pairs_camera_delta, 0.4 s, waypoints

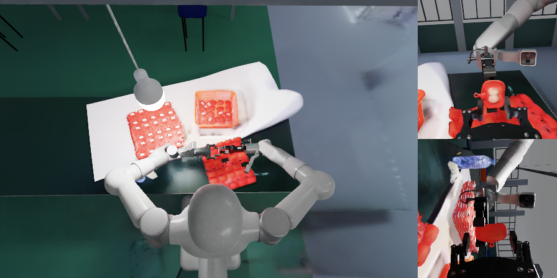R 76 64 1125, -100 6 0, -2 -36 -93, 66. L 49 74 1138, 100 -1 2, 2 94 -35, 35. Camera 1272, 2 -35 -94

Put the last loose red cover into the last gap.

R: position x=-10 y=-1 z=-2 rotation rx=+0.5 ry=-0.1 rz=-0.1 grip=-11 | L: position x=+0 y=+0 z=+0 rotation rx=-0.1 ry=+0.0 rz=+0.0 grip=-6
